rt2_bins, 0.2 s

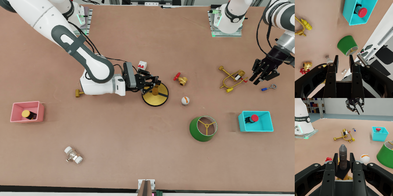R 493 44 193, -23 94 -25, 97 23 -1, 27. L 499 515 215, 55 -44 -71, 83 21 51, 28. Camera 889 6 1027, -34 -1 -94, -1 100 0

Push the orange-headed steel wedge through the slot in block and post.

0 130 117 131 128 129 128 176 128 128 128 128 128 128 171
